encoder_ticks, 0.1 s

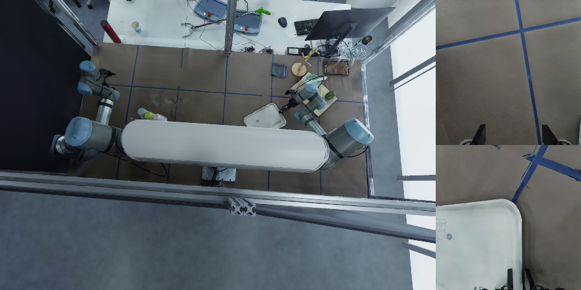R joints 57 -78 69 -40 157 19, 455 -478 28, -29 45 -85, 46 -71 -53, 20. L joints -87 -87 -92 -86 -134 12, 442 849 193, -13 6 -99, -18 -98 -3, 77. Camera -145 16 1581, 18 1 -98, 6 -100 1
2702,1159,2827,1594,3835,2266,20,1060,1060,1001,1074,529,2187,77

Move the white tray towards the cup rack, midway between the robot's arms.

2697,1161,2822,1606,3832,2275,20,1060,1060,1001,1074,529,2187,77
